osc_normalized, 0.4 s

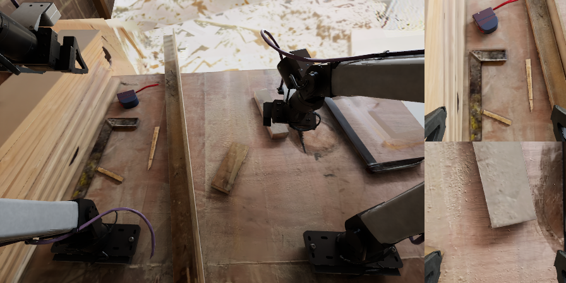R 324 -181 99, 35 4 -94, -4 -100 -6, 89. L 282 347 318, 52 1 -85, 0 -100 -1, 89. Camera -83 3 562, 59 4 -81, 4 -100 -2

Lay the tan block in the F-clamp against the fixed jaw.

[-0.243, 0.561, -0.094, 0.011, 0.035, -0.201, -1.00, 0.000, 0.000, 0.000, 0.000, 0.000, 0.000, -0.99]
